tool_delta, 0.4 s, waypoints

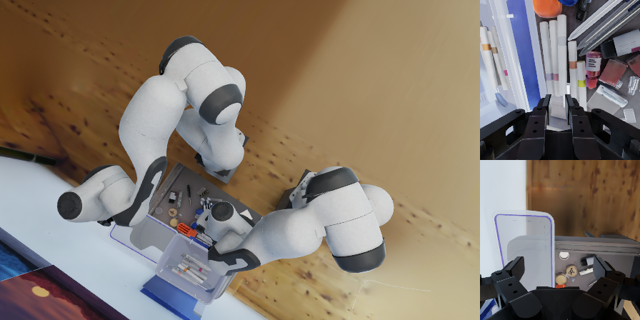R -420 1034 -3, 0 100 0, 50 0 87, 85. L -82 1175 -151, -9 91 -41, 53 39 75, 18. Camera 1259, 0 99 16, 100 0 0

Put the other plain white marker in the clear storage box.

R500500500500500500501 L500506508496500499500
